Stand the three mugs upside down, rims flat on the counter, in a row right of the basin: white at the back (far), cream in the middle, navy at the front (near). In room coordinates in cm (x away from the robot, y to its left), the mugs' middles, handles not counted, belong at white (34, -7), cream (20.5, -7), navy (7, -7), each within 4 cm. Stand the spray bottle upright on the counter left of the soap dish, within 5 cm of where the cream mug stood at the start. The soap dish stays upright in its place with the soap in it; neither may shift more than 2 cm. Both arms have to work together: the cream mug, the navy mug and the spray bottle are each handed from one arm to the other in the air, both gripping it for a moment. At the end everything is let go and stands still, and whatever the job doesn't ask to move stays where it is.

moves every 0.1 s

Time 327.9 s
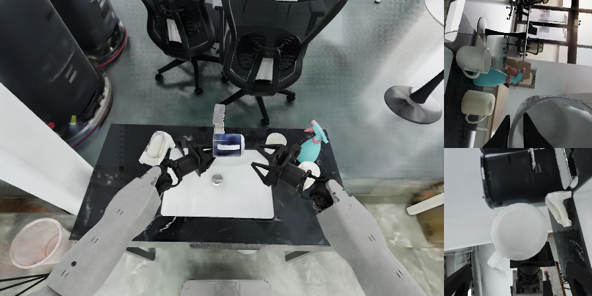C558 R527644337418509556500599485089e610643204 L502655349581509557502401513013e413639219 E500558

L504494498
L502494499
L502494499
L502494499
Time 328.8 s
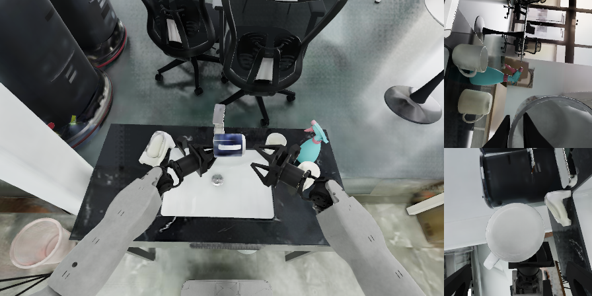C558 R527645336418509556500599485089e609643204 L503654349582508557501401512013e413639219 E500558

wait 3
R498499502
R496498504
R491497509
R487496514
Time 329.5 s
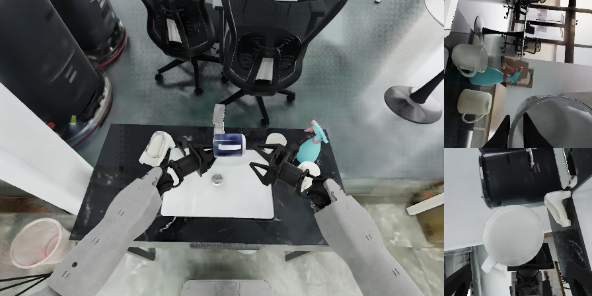C558 R525645338418510556501599484089e607644206 L503654349582507557500401512013e413639219 E500558

R482496516e478507515
R482495516e476507514
R487496512
R489497509
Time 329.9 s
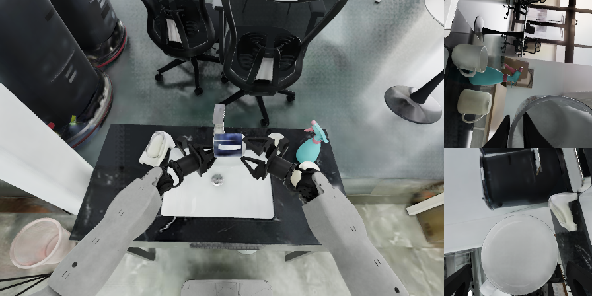C558 R518644343418509556500599485089e600646210 L503654349582507557500401512013e413639219 E500558

R491498509
R492499509
R492497507
R493498506
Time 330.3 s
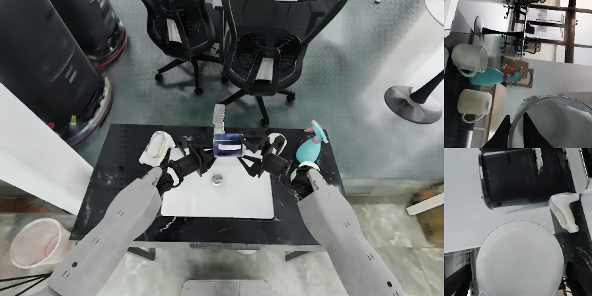C558 R515645345417509556500599485089e598647213 L503654349582507557500401512013e413639219 E500558

R494499506
R494498506
R494497506
R496498505500501500460
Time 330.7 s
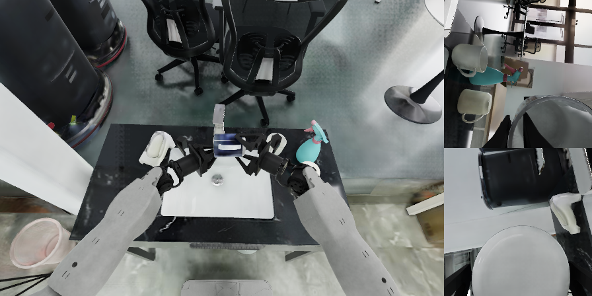C558 R513645346417509556501599485082e596647214 L503654349582507557500401512013e413639219 E500558

R499498503500501500460e495500500
R500498501500501501460
R499498501500500501460
R500497501500500501460
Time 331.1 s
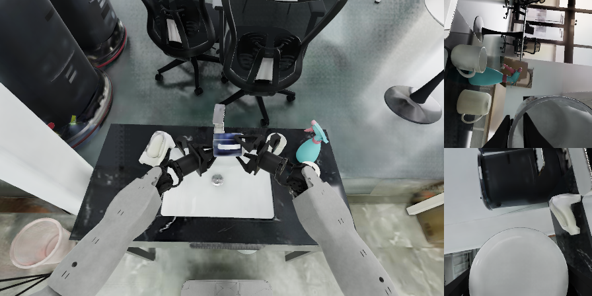C558 R513645347418510556501599485075e595648214 L502654349582507557500401512013e413639219 E500558

R500497502
R500498501
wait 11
L500498500500500500526
L500498500500500500526
L500499500500500500522
R499496498 L498503500
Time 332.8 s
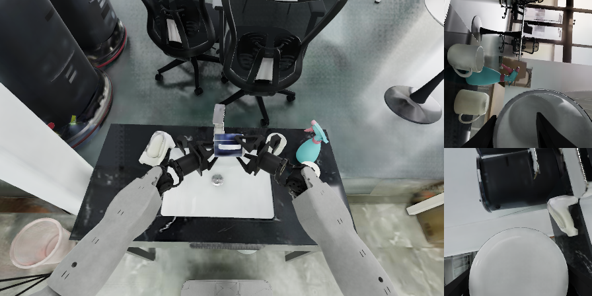C558 R513647347418510557501599483075e595648214 L503652349582506557499401511037e413639219 E500558

R499496499 L499502500
R500496500
R500497500
R500497500
R500497500
R500497500 L499499500
R500498500 L498499499
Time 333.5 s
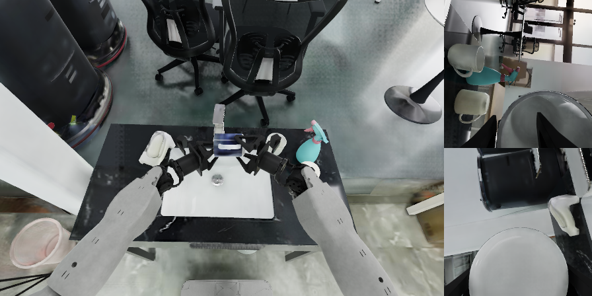C558 R513646347418510557501599484075e595648214 L503652349582506557499401512037e413639219 E500558

L493499496e505502490
L488498493e503501486
R503500499500500498490 L483499487
R505501497501500496490 L483501480
